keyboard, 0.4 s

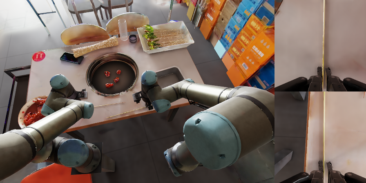R 45 923 410, 0 100 0, -28 0 96, 8. L -380 923 398, 0 100 0, 14 0 -99, 8. Camera 943, -2 88 48, 100 2 0

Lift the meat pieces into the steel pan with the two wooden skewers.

R> f4 s1 L> f2
